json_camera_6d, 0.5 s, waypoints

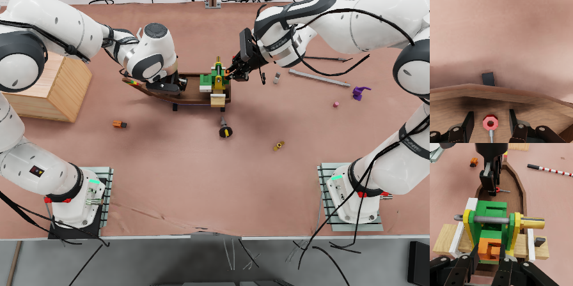R 55 -273 1032, -71 27 65, -1 -93 38, 29. L -179 -220 1111, -1 35 94, -99 -12 4, 50. Camera 1027, 0 -37 -93
{"right": {"position": [0.055, -0.273, 1.032], "rotation": [-0.708, -0.262, -0.656, -0.006, -0.926, 0.377], "gripper": 0.029}, "left": {"position": [-0.179, -0.220, 1.111], "rotation": [-0.129, 0.928, -0.348, -0.992, -0.123, 0.039], "gripper": 0.050}}

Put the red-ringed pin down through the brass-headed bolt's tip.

{"right": {"position": [0.054, -0.273, 1.033], "rotation": [-0.705, -0.258, -0.660, -0.005, -0.929, 0.369], "gripper": 0.000}, "left": {"position": [-0.177, -0.221, 1.112], "rotation": [-0.115, 0.933, -0.340, -0.993, -0.107, 0.044], "gripper": 0.050}}
